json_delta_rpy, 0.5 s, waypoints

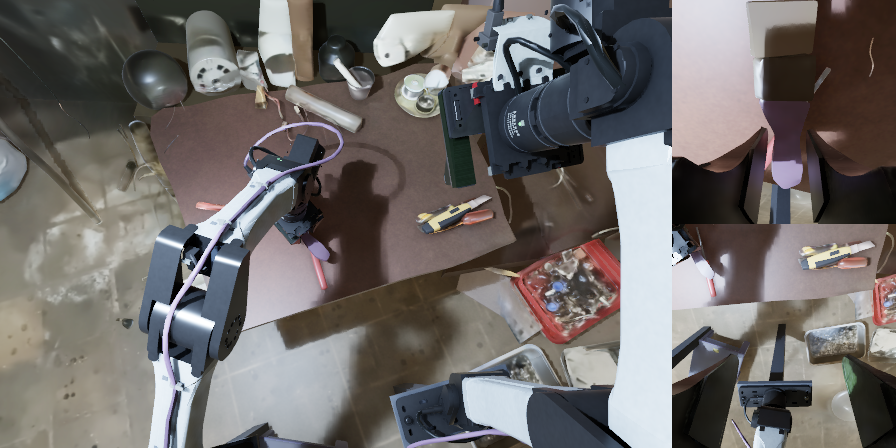R 279 -268 406, 47 0 -88, -3 -100 -1, 87. L 389 -34 50, 16 8 -98, 46 -89 1, 32. Camera 93 -34 800, 37 -9 -93, -25 -97 0

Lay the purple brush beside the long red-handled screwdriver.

{"right": {"position": {"x": -0.1, "y": 0.0, "z": 0.0}}, "left": {"position": {"x": -34.1, "y": -58.4, "z": 7.3}, "rotation": {"roll": -2.8, "pitch": -2.5, "yaw": -19.1}, "grip": 0.00}}
